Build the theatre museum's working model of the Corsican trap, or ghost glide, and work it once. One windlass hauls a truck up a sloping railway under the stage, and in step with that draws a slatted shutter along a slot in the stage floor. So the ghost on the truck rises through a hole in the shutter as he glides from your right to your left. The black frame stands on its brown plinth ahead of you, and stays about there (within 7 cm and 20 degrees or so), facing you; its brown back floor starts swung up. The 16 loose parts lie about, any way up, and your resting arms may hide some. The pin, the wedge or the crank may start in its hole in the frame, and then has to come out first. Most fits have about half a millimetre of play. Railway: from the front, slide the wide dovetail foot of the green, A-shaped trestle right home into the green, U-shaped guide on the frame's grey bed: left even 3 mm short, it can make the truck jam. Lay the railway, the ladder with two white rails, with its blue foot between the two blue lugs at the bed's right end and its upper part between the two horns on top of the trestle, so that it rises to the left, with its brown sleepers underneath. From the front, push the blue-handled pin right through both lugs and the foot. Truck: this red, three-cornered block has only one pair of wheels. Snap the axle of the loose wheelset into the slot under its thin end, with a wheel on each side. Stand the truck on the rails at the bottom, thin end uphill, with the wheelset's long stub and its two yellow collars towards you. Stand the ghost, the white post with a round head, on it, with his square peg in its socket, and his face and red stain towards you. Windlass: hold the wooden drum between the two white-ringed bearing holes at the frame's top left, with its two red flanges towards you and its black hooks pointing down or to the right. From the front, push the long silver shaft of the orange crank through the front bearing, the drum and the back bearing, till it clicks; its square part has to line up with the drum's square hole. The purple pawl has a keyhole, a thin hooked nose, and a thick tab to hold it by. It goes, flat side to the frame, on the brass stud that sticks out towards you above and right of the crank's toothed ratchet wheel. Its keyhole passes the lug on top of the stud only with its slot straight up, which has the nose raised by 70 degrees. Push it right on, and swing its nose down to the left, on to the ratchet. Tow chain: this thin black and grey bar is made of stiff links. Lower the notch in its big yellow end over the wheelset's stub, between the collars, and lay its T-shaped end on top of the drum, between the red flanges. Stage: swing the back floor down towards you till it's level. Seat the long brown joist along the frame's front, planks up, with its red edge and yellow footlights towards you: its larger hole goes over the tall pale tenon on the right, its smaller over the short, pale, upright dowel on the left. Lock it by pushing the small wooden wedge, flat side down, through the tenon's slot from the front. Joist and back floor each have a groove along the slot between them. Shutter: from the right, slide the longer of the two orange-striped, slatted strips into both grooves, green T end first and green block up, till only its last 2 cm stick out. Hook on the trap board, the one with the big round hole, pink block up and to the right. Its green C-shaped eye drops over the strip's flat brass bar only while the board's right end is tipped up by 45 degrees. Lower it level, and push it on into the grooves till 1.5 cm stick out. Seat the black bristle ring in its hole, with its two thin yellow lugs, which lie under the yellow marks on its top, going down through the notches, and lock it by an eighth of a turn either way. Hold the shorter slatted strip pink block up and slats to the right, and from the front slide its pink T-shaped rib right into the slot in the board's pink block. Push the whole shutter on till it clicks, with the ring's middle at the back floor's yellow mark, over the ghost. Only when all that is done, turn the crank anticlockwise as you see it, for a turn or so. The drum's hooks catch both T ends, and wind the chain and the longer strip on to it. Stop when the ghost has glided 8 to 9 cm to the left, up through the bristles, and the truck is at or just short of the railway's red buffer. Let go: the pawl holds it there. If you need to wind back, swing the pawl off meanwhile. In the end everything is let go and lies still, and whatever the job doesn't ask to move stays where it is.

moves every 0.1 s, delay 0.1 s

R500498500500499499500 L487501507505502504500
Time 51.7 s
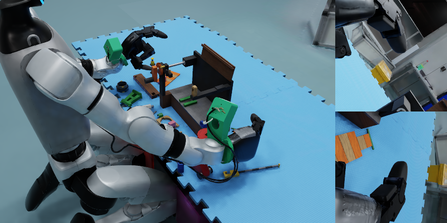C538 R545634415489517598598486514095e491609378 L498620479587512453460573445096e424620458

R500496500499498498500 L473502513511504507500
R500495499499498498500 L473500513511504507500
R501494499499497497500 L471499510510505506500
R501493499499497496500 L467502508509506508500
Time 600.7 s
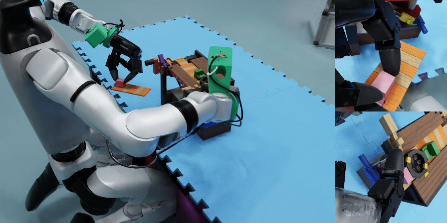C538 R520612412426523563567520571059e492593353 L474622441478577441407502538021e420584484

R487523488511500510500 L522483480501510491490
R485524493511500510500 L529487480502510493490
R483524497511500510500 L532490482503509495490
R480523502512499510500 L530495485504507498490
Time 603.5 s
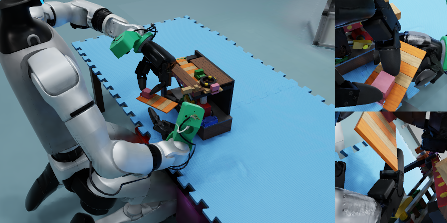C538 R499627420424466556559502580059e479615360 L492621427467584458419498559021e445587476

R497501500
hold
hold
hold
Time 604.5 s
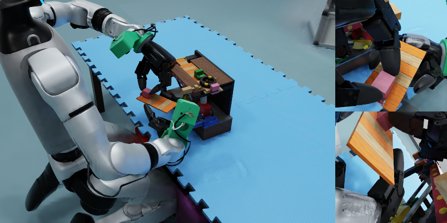C538 R496625422425466556560501580059e478615359 L492621427467584458419498559021e445587476

R492499505
R493499504
R493499504
R493499503
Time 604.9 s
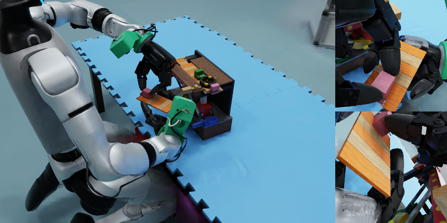C538 R494624424425465556560502580059e478615359 L492621427467584458419498559021e445587476

R495500503499499499494
R496501502499499499494
R497501502
R497500502
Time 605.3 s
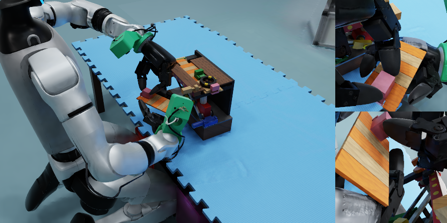C538 R493624425425466556560501580058e478615359 L492621427467584458419498559021e445587476

R497501501499499499460
R498501501499499499460
R498501500499499499460
R498501501499499499460
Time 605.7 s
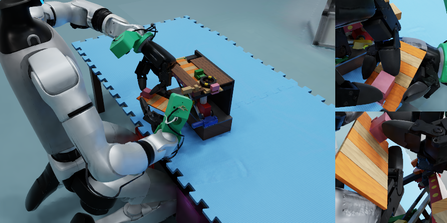C538 R492624425425466556559501580048e478615359 L492621427467584458419498559021e445587476

R498501500499499499460
R499501500499499500460
hold
hold
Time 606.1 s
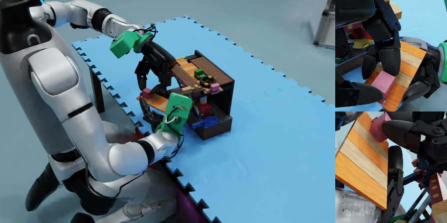C538 R492624425424467556559502580048e478615358 L492622427467584458419497559021e445587476

hold
hold
L500500499500501500514
L500500499500501500513
L500500500500501500510
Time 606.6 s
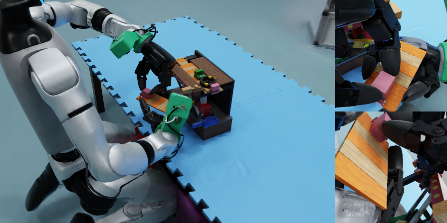C538 R492624425424467556558502581048e478615358 L492622427466584458419497559022e445587476

L501500500500500500505
hold
hold
hold
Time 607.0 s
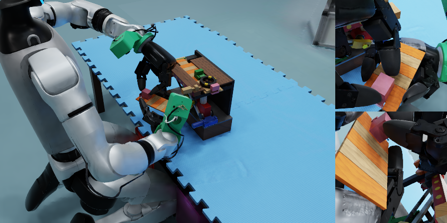C538 R492624425424467556559502581048e478615358 L493622427466584458419497559024e445586476

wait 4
L506488505501501498531
L512475510502501497531
R513501492500505498490 L516470510505503493526
R526503485499510496490 L517474507506503491517
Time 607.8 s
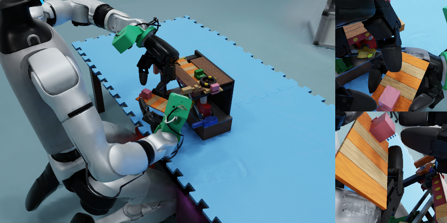C538 R492624425424467556558502581048e478615358 L496615429470587461420499560043e447583476

R534504480498513495490 L516480505507504490512
R536503478498514496490 L519478508509503489508
R535503476498514497490 L522473511511502487507
R526502482499511498490 L517480509509501490506
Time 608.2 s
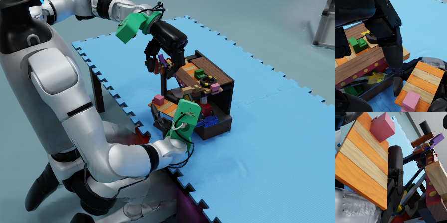C538 R502626418430473567569500572048e478614357 L503607431481594471423504563049e449578474

R527499482499511498490 L515482511509499492505
R530496481499513498490 L515482513509498493505
R537492482500515498490 L515480514509497494505
R538489487502515498490 L512484513507496496505
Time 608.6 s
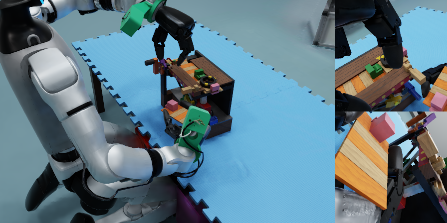C538 R509625413437476574576500565048e479613355 L508601434490598480423505563050e451574473

R528491492502511499490 L507491509505497498500
R524491494502510501490 L504496506503498499500
R521491497502509501490 L502499503
R522491498502508502490 L501499503
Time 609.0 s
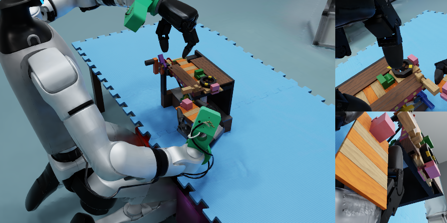C538 R518622411446475580583497555048e481612356 L511598436494599485422504562050e452572472

R520492498502507501490 L500500502
R515495497502506502490 L500500503
R512496498502505502490 L500500502
R511495499502504502490
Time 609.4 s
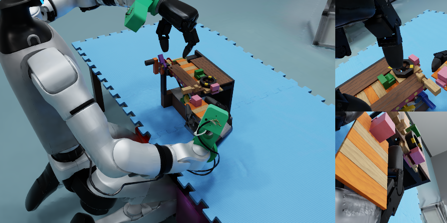C538 R523620411452472583587497550048e483611358 L511598436493599486421504562051e452572472

R511495500501504501490
R512495500501505501490
R512495500502505502490
R510496499502504502490
